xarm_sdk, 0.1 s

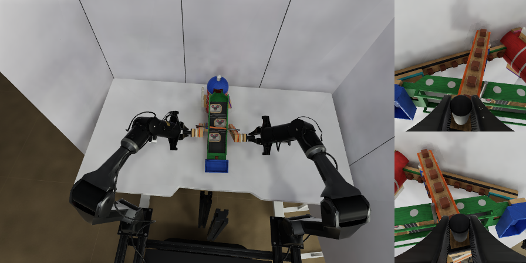R 301 -140 178, 27 53 -81, -94 -5 -35, 18. L 299 126 186, 37 -48 -79, 91 4 40, 17. Camera -149 49 993, 49 3 -87, 7 -100 1
right.set_servo_cartesian([300.9, -140.2, 178.4, -156.8, 28.7, -75.5])
right.set_gripper_position(150)
left.set_servo_cartesian([298.8, 126.4, 186.2, 153.1, 27.1, 79.7])
left.set_gripper_position(148)

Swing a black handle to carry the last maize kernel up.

right.set_servo_cartesian([265.6, -142.2, 136.3, -166.6, 29.9, -80.9])
right.set_gripper_position(0)
left.set_servo_cartesian([255.1, 123.9, 136.8, 165.4, 28.1, 84.9])
left.set_gripper_position(0)
